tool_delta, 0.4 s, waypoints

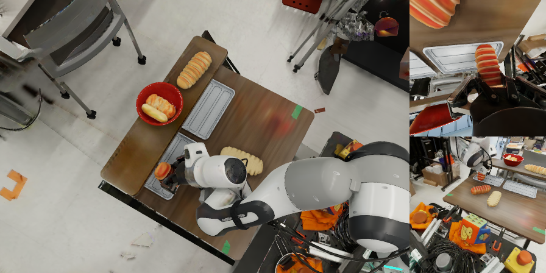R -131 1106 221, -61 78 13, -44 -20 -87, 55. Camera 1204, 0 95 31, 100 0 0

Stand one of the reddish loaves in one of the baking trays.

R494501508499499501463
